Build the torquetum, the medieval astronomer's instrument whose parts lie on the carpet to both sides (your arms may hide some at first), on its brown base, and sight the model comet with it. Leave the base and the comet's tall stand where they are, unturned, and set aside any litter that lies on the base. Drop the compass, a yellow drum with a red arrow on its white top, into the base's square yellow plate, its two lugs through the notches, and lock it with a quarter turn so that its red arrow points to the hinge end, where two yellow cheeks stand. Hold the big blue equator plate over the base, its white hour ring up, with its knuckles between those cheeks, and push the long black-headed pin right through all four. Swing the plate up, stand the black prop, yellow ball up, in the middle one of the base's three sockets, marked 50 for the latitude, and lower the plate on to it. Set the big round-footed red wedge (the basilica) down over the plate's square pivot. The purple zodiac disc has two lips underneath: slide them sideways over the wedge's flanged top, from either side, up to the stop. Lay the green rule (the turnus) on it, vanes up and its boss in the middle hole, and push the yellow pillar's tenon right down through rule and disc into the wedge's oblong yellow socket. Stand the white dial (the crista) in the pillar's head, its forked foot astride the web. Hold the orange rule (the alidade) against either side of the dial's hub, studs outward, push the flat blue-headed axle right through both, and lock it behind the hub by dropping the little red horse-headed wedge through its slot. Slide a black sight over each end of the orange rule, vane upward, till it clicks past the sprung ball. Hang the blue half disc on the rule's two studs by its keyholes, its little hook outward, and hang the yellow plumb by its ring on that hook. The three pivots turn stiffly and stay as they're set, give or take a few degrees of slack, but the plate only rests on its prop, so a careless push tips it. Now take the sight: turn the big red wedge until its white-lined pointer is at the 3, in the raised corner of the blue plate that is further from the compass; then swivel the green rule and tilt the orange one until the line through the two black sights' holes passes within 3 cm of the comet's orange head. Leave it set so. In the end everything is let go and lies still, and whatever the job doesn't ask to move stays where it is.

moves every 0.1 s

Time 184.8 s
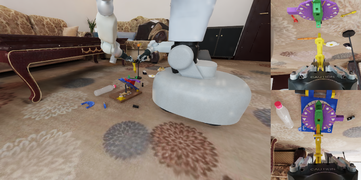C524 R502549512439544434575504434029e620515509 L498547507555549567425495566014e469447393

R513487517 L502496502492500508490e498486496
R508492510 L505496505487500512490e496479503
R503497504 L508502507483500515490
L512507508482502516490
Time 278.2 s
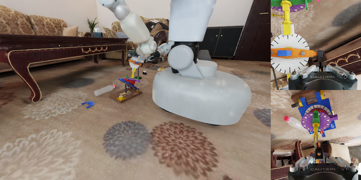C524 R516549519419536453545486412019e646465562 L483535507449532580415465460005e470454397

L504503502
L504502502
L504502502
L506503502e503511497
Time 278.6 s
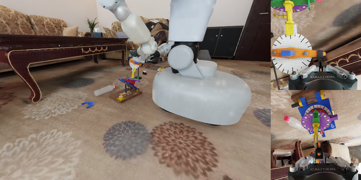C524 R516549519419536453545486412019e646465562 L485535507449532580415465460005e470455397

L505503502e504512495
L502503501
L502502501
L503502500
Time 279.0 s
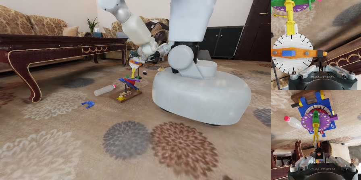C524 R516549519419536453545486412019e646465562 L485536508449532580415465460005e471458396

L503502500
L503502500
L503502500
L502502500
L500500500
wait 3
L500500500500500500514
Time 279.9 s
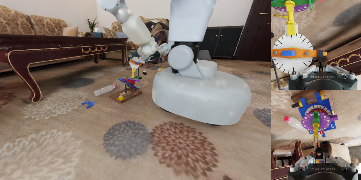C524 R516549519419536453545486412019e647465562 L485536508449532580415465460006e471458396

L500500500500500500513
L499499500500499500510
hold
hold
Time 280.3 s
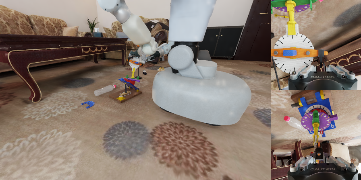C524 R516549519419536453545486412019e647465562 L486536508449532580415466460016e471458396

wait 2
L506496489
L514492478
L509498464498499496500
L500502457497497492500e506490451
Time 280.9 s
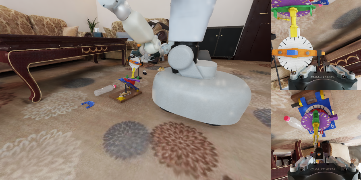C524 R516549519419535453545486412019e647465562 L488534497449535579415468459016e471455388

L479514459495495490500e508486447
L466527465494494487500
L455529468495492489540
L452530470496492490540
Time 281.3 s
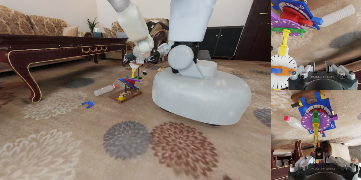C524 R516549519419536453545486412019e647465562 L476546483451551571413480454037e474449371

L453533470495493490530
L449532470495492492511e508495479
L450533472495492493500e508500484
L452537471495492492500
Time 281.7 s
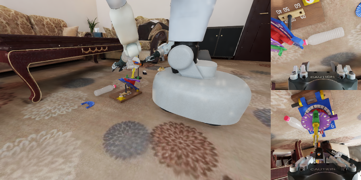C524 R516549519419536453545486412019e647465562 L458560472453563562416489447057e476447365

L452537471495492492500
L451537470494492492500
L452537471494492492500
L452537474494492493500
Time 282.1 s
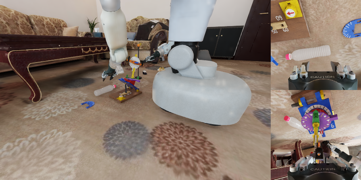C524 R516549519419536453545486412019e647465562 L442573463455572553421495439057e476448365

L452538474494492493500e499516511
L452538474494491493500e500519513
L451540473494490493500
L452540476494490493500
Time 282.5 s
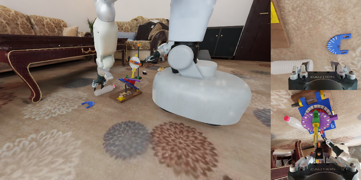C524 R516549519419536453545486412019e647465562 L425590454460582541428500431057e475455372

L456537480494491495500
L462533486495493497500
L478519492497497499500
L489505494
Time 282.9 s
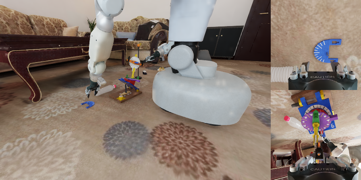C524 R516549519419536453545486412019e647465562 L412602449462586533434499424057e475464383

L497500496
L500500498
L500500498
hold
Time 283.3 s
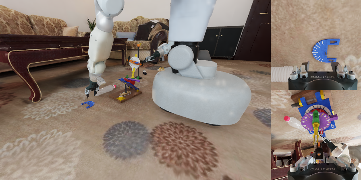C524 R516549519419536453545486412019e647465562 L412602449461586532435499424057e475464384

hold
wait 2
L499512500
L499521500
L499517500
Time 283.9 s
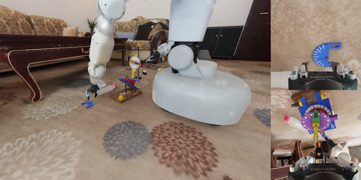C524 R516549519419536453545486412019e647465562 L412608448462587532434499425057e476468386

L495512500
L494512501
L497513502
L496510501
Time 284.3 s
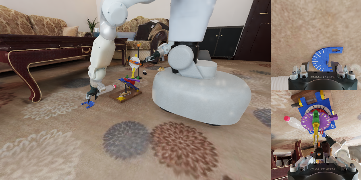C524 R516549519419536453545486412019e647465562 L412612448462587532434499425057e478472390

L495507501
L496506502
L496506503
L496506504
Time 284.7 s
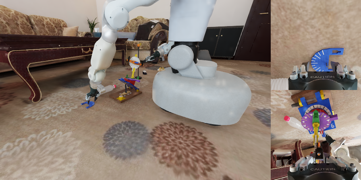C524 R516549519419536453545486412019e646465562 L411615449462587532434499425057e479475393

L496506503
L497504501
L498501500
hold
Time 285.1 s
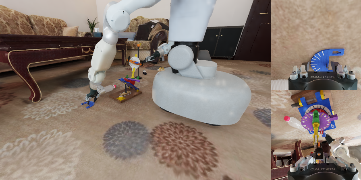C524 R516549519419536453545486412019e646465562 L410617449461587532434499425057e480477395

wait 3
L499501501
L500502501
L500502501
L500502501
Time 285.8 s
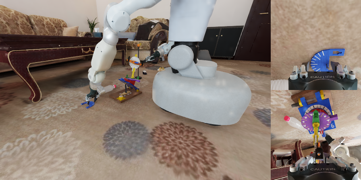C524 R516549519419536453545486412019e646465562 L409617450461586532434499424057e480478395

L500503501
L500503500
hold
L500500500
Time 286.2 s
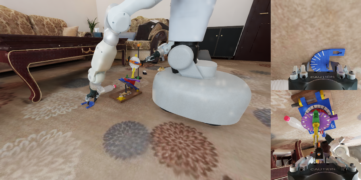C524 R516549519419536453545486412019e646465562 L409618450461586532435499424057e481479396

hold
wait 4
L500500500500500500460
L500500500500500500460
L500501499500500500460
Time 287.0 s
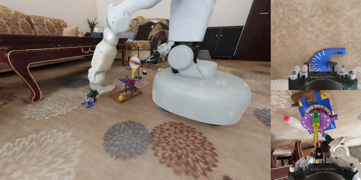C524 R516549519419536453545486412019e646465562 L409618450461586532435499424048e481478396

L500501499500500500460
L500500499500500500460
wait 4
L502487500
L504473500
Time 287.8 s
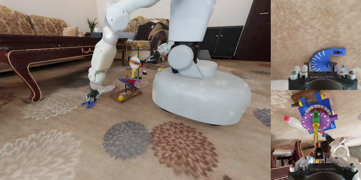C524 R516549519419536453545486412019e646465562 L410617449461587532435499424048e480477394

L511455507500511503490
L523447513500522505490
L534447515501526507490
L540449517502528509490
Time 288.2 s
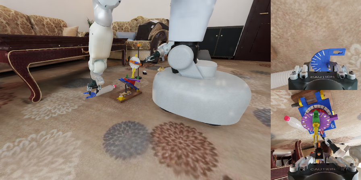C524 R516549519419536453545486412019e646465562 L418595451464583542416490447048e474457378

L548453518502530510490
L548454517501529511490
L550458518502529513490e507475471
L551459521503529514490e509480472
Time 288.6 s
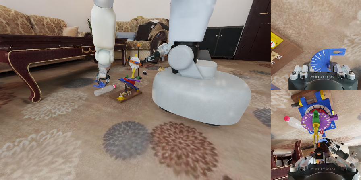C524 R516549519419536453545486412019e646465562 L438578456470577557405472488048e475444367

L553463519503528515490
L552462523504529517490
L554466522504528518490
L553467522505527519490
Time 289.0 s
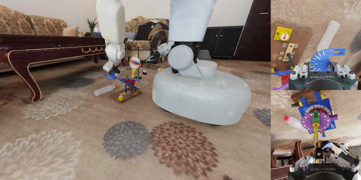C524 R516549519419536453545486412019e646465562 L459564464478566572419447525048e476437363

L555470523505527521490
L553472524506527522490
L554475528507527524490
L553479529506528527490e467471637
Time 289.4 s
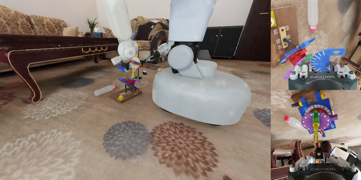C524 R516549519419536453545486412019e646465562 L480552475487551585457420542048e470431383

L555487530506528530490e487496629
L552491533508527531490
L543502541509524530490
L529510548510520530490e517535563
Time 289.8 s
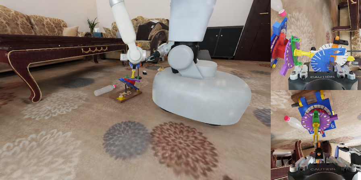C524 R516549519419536453545486412019e646465562 L497549488498539592507408539048e469434421

L512513543507512517490e517526549
L500515534502504505490
L493509518
L498502508
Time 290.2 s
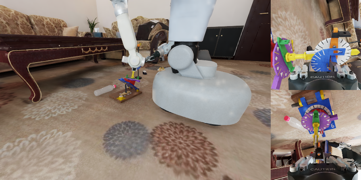C524 R516549519419536453545486412019e646465562 L500554501501533594525408532048e474442434

L499500502
hold
hold
L499499502
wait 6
L498501502501501499490
L496502504
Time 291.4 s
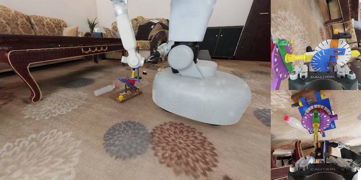C524 R516549519419536453545486412019e646465562 L499554502502532595524408531048e474442435

L496503503
L500502501e503501507
L502502499e503501507
L502501498
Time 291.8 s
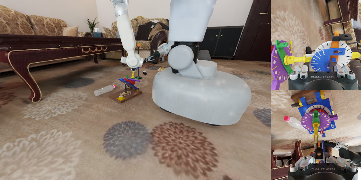C524 R516549519419536453545486412020e646465562 L498555503502532595525408530048e475442437

L501501498
L501501499
L501501498
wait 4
L499501501
L498501503
L498501503
L498500503
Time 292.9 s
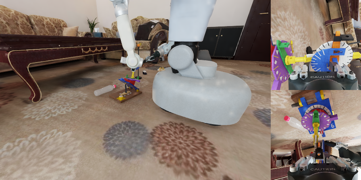C524 R516549519419536453545486412020e646465562 L498555503503532595524408531048e475443437

L498500503
L498500504
L498500505
L498500505
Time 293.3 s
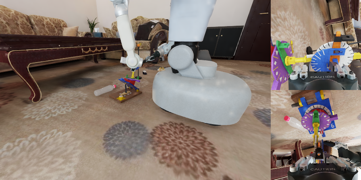C524 R516549519419536453545486412020e646465562 L498556504503532595524408531048e475443437

L497500505
L497500505
L498499504
L498499502
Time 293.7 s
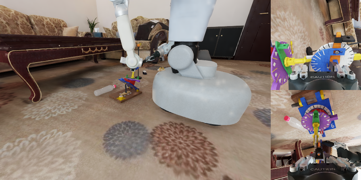C524 R516549519419536453545486412020e646465562 L497556505503532595524408531048e475443438

L498499502
L498499502
L498499502
L499499502
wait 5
L499502499
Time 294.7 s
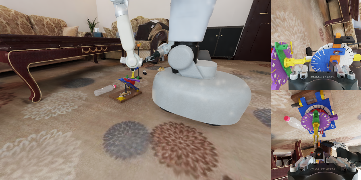C524 R516549519419536453545486412020e646465562 L497555506503532595525408530048e475443438

L499503498
L500505497
L500506497
L499506497
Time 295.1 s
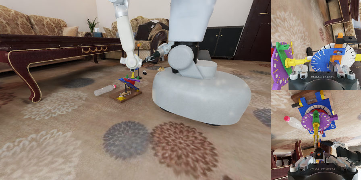C524 R516549519419536453545486412020e646465562 L497557505503532595525408530048e475444438

L499505497
L498504496
L498504496
L499504497
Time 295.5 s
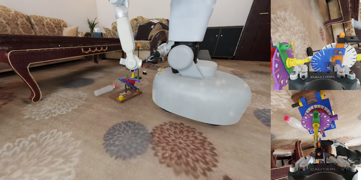C524 R516549519419536453545486412020e646465562 L497557505503532595525408530048e475445437

L499503497
L499502497
L499502497
L499502497
L500502498
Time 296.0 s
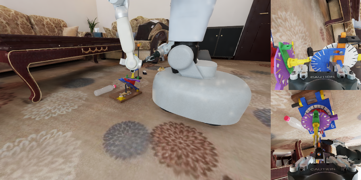C524 R516549519419536453545486412020e646465562 L496558505503532595525408530048e475445437

hold
hold
hold
R500500500500500501519 L500501499501500500514
R500500500500500501519 L500500499501500500509
